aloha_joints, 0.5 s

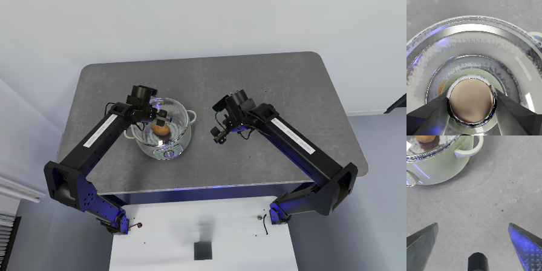R joints 33 80 76 -54 -4 -9, 294 -105 216, 38 35 -85, 67 -74 -1, 74. L joints -21 91 78 -42 -1 0, 385 145 184, 51 -21 -84, -39 -92 0, 44. Camera -125 -25 929, 48 -1 -88, -6 -100 -2
[-0.367, 1.581, 1.365, -0.735, -0.011, 0.007, 0.50, 0.579, 1.397, 1.335, -0.938, -0.064, -0.153, 0.84]

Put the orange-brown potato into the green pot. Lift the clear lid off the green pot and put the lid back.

[-0.365, 1.583, 1.352, -0.724, -0.007, 0.011, 0.80, 0.579, 1.397, 1.335, -0.938, -0.064, -0.153, 0.86]
